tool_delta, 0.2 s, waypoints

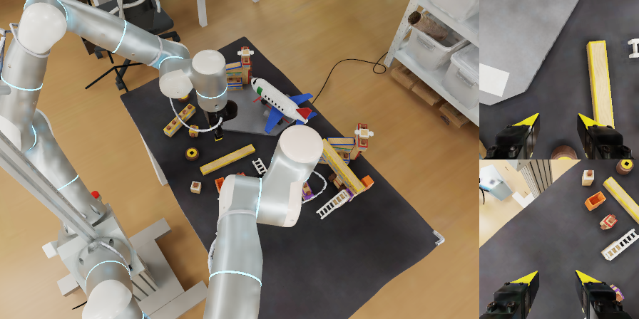R 105 1065 448, -10 100 1, 18 1 98, 46. L -89 1182 796, 1 100 -1, 37 -1 -93, 46. Camera 1260, 0 87 50, 100 0 0

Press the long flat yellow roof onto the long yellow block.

R468485474499489501501 L514586516501500487500
